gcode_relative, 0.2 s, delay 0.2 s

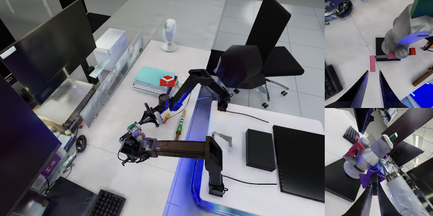R 471 75 121, 54 84 0, 52 -33 79, 10. L 441 274 157, 43 -31 -85, -53 -84 3, 24. Camera 201 627 1023, 16 -60 -79, -97 -26 0

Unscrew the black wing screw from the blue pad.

T1 G91 G1 X-0.5 Y0.2 Z0.4 A-6.1 B-9.3 C0.5 S48.8
T2 G91 G1 X0.0 Y0.0 Z0.0 A0.0 B0.0 C0.0 S25.0
